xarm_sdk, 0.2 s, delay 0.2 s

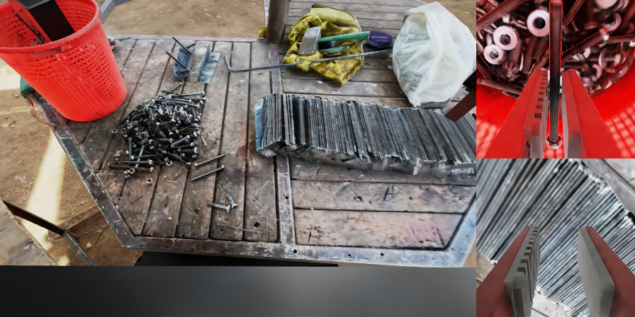R 393 -382 140, 1 1 -100, -57 82 0, 20. L 574 369 92, 7 -1 -100, 66 75 4, 7. Base. Head 0 57. Camera 109 0 417, 55 0 -84, 0 -100 1
right.set_servo_cartesian([393.0, -382.0, 140.2, 180.0, 0.5, -145.4])
right.set_gripper_position(238)
left.set_servo_cartesian([573.6, 368.7, 92.3, 177.8, 3.3, 138.7])
left.set_gripper_position(87)
base.move(0.0, 0.0, 0.0)
head.move(0.0, 57.3)

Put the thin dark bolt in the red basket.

right.set_servo_cartesian([392.9, -381.9, 140.2, 179.9, 0.5, -145.4])
right.set_gripper_position(218)
left.set_servo_cartesian([571.7, 374.5, 55.3, 178.9, 1.6, 139.8])
left.set_gripper_position(0)
base.move(0.0, 0.0, -0.1)
head.move(0.0, 57.2)
